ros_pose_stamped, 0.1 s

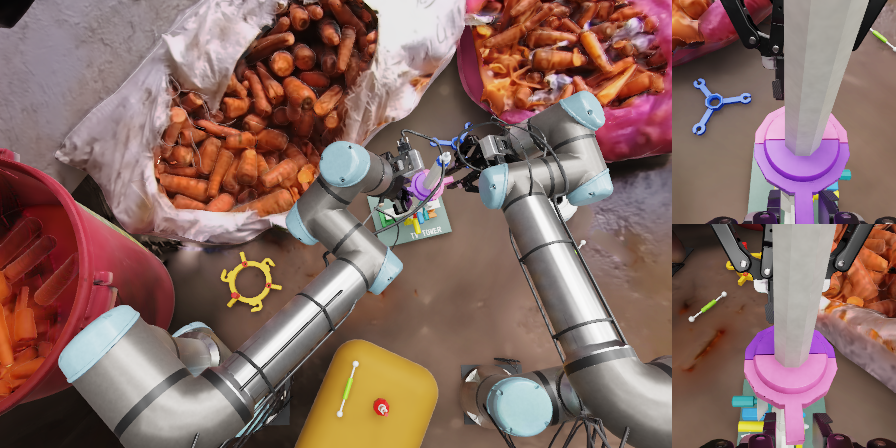R 490 -171 256, -14 60 -79, 97 23 1, 28. L 464 -66 264, 13 -48 -87, -97 -25 -1, 29. Camera 139 92 1265, 24 0 -97, 0 -100 0
right_pose: {position: {x: 0.4895, y: -0.1706, z: 0.2556}, orientation: {x: -0.584, y: -0.743, z: -0.204, w: 0.254}}
right_gripper: {position: 0.0279}
left_pose: {position: {x: 0.4640, y: -0.0662, z: 0.2643}, orientation: {x: 0.765, y: -0.591, z: 0.206, w: 0.153}}
left_gripper: {position: 0.0285}

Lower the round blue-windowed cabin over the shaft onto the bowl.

right_pose: {position: {x: 0.4905, y: -0.2244, z: 0.2865}, orientation: {x: -0.647, y: -0.679, z: -0.201, w: 0.285}}
right_gripper: {position: 0.0281}
left_pose: {position: {x: 0.4523, y: -0.0248, z: 0.3211}, orientation: {x: 0.777, y: -0.569, z: 0.224, w: 0.153}}
left_gripper: {position: 0.0280}
